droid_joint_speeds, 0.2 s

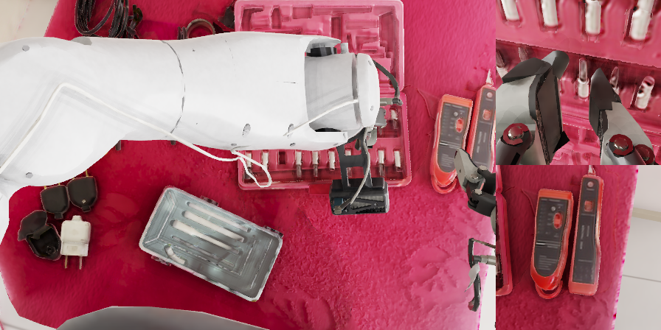R joints -90 -80 92 -127 -77 -4 64, 450 -230 163, 80 15 -59, 18 -98 0, 121. L joints -8 -94 40 -63 85 -36 6, 469 -53 34, 18 -22 -96, -30 92 -26, 11. Camera 197 8 956, 19 6 -98, 29 -96 0

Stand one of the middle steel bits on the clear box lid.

[0.00, 0.00, 0.00, 0.00, 0.00, 0.00, 0.00, 0.00, 0.04, -0.02, 0.02, 0.05, 0.01, 0.02, 0.00, 0.91]
